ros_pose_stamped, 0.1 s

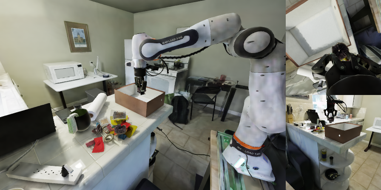R 625 82 173, -3 -1 -100, -83 55 2, 45. Camera 262 676 471, 45 -79 -42, -86 -51 2
pose: {position: {x: 0.6246, y: 0.0823, z: 0.1733}, orientation: {x: 0.474, y: -0.881, z: -0.002, w: 0.015}}
gripper: {position: 0.0455}

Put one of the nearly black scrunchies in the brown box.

pose: {position: {x: 0.6254, y: 0.0398, z: 0.1676}, orientation: {x: 0.470, y: -0.883, z: -0.002, w: -0.002}}
gripper: {position: 0.0120}
